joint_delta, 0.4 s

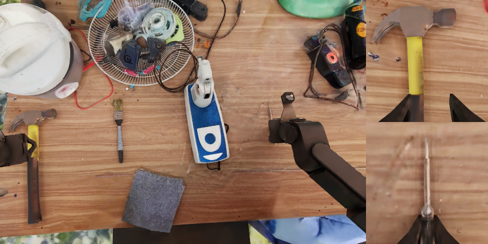R joints -28 44 53 -95 -56 -40 64, 423 -282 15, 27 0 -96, 1 -100 1, 13. L joints 14 -60 -27 99 68 26 -67, 385 423 89, 27 -5 -96, 11 -99 8, 42. Camera 298 54 716, 22 -7 -97, -5 -100 6

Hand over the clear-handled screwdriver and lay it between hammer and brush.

R505508493479495496502487 L445510583569641477534501
